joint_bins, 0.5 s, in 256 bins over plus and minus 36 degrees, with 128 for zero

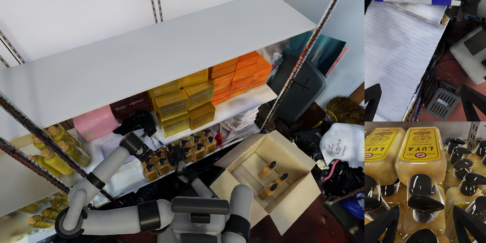R joints 17 9 -47 -116 -5 30 15, 424 135 235, 82 46 -35, 49 -87 0, 64. L joints -90 98 -54 -141 75 82 -25, 277 263 552, 28 1 -96, -61 -77 -19, 89. Camera -130 47 1441, 54 3 -84, 5 -100 0

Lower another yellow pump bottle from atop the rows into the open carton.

130 91 141 160 105 125 108 122 128 128 128 128 128 128 128 253
